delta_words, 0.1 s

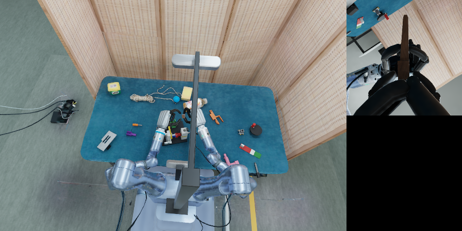R 83 1064 573, -93 34 17, -6 -58 81, 12, tips -28 100 105, -50 111 130, -52 87 95, -55 85 65, -70 83 53. L 58 1029 546, 99 7 14, -8 -54 84, 29, tips 21 99 116, 44 119 138, 38 76 82, 48 74 63, 62 70 51. Camera 1297, 2 88 47, 100 -2 0

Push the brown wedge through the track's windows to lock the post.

R right 0 close 12i500500500 L right 7 down 1 away 2 tipaway 0 open 6t500500500i500500500l500500500
